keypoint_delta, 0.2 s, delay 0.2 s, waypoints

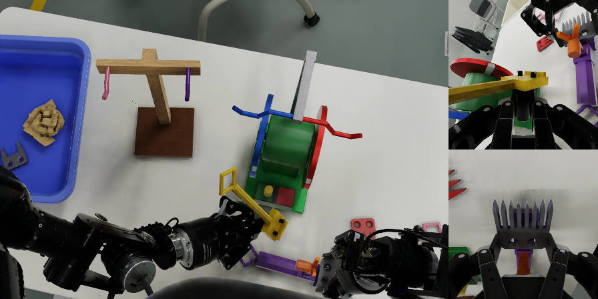R 185 989 133, -26 96 9, -27 1 -96, 62. L 67 911 213, 82 44 36, -5 69 -73, 17. Camera 1034, 0 93 36, 100 0 0

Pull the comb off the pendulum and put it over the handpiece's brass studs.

R500508500489500461511500539 L500501500500487512499511487
